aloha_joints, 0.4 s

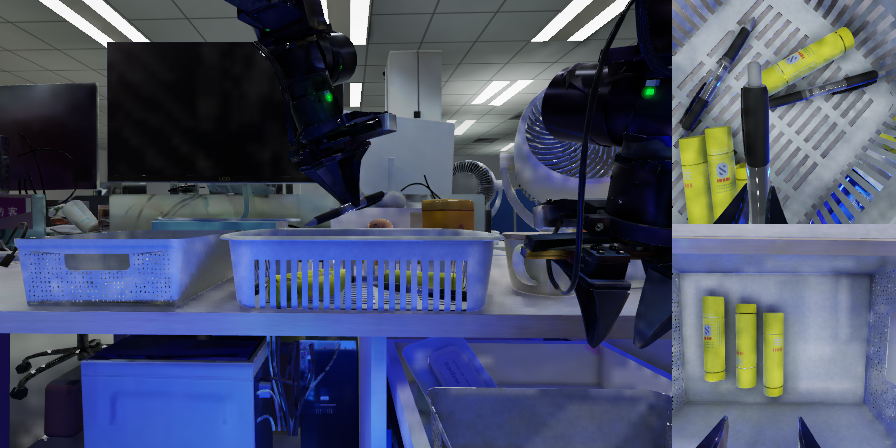R joints 17 82 40 -29 5 19, 268 -232 8, 29 0 -96, -2 -100 0, 33. L joints -33 138 140 -67 9 16, 446 -24 124, 23 -36 -90, -79 -62 5, 9. Camera -31 -9 103, 100 1 -2, 1 -100 0
[-0.583, 2.403, 2.443, -1.174, 0.155, 0.280, 0.11, 0.289, 1.431, 0.691, -0.508, 0.087, 0.325, 0.37]

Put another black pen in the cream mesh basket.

[-0.541, 2.376, 2.406, -1.166, 0.140, 0.252, 0.00, 0.290, 1.447, 0.808, -0.609, 0.079, 0.276, 0.44]
